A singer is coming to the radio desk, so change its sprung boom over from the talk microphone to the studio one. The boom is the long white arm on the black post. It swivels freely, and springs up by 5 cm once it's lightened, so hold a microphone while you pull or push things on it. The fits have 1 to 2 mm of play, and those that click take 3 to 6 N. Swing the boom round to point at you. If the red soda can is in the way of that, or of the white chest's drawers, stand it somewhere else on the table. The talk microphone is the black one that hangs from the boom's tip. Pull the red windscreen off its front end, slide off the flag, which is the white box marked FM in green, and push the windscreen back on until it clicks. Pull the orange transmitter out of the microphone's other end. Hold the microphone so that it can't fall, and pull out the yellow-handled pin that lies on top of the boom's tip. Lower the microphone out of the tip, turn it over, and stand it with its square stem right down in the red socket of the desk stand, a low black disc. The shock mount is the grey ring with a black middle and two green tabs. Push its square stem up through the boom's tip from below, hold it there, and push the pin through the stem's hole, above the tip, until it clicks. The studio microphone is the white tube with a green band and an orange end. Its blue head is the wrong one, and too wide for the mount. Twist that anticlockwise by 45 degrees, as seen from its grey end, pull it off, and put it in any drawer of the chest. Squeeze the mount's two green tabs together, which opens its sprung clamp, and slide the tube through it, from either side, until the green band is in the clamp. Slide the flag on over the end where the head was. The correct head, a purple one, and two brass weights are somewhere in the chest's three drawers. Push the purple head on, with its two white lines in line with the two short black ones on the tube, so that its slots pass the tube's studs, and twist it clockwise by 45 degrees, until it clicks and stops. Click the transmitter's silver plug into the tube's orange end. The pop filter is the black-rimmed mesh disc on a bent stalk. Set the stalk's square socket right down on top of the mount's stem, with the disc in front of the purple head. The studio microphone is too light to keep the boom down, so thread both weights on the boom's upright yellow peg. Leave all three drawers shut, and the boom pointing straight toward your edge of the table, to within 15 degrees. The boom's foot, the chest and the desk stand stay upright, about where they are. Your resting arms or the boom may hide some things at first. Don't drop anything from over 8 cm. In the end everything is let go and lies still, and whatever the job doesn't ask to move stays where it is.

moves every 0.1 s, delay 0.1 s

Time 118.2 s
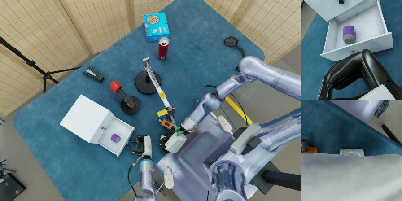C573 R518722262471595509470500405045e598644323 L476720258420559507544550575022e499631171

R502502498
R502502498
R502501498
R502501498
R502501499
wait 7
R500500499500500499529
R500500499500500499529
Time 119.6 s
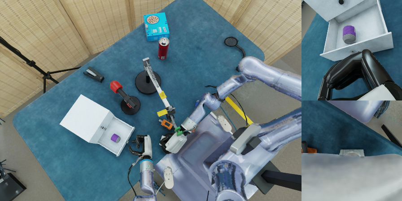C573 R518722261472595509470500405045e598644323 L476720258420559507544550575022e499631171

R500500500500500500523
R501500501500500500507
R505500500
R508500499
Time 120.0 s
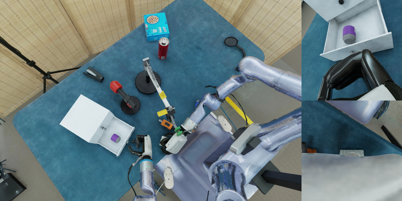C573 R519722261472595509471500404061e600644324 L476720258420559507544550575022e499631171

R520498501500500501508
R531495502499499502508
R543486511497497505513
R549477520496495509511
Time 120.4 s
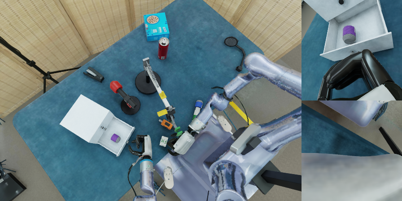C573 R532719261467594506474497403069e610643330 L476720258420559507544550575022e499631171

R549475531495499509507
R548476537494502507500
R537485549493509504500e547485512
R526492558493516501500
